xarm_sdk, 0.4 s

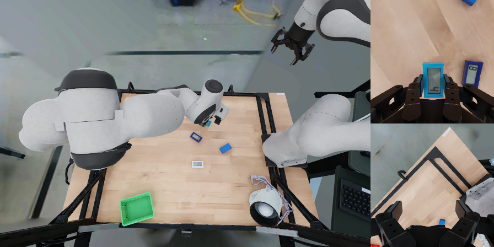R 296 -375 397, 0 0 -100, -70 -71 0, 85. L 145 -89 78, 3 -3 -100, -88 47 -4, 31. Camera -258 30 930, 41 -1 -91, 2 -100 2
right.set_servo_cartesian([296.1, -375.2, 397.4, -180.0, -0.2, -44.7])
right.set_gripper_position(850)
left.set_servo_cartesian([145.3, -88.7, 78.3, -177.8, -0.7, -118.3])
left.set_gripper_position(309)

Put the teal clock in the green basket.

right.set_servo_cartesian([296.1, -375.3, 397.5, -180.0, -0.2, -44.8])
left.set_servo_cartesian([76.3, -31.1, 102.7, -179.4, -0.7, -125.1])
left.set_gripper_position(0)
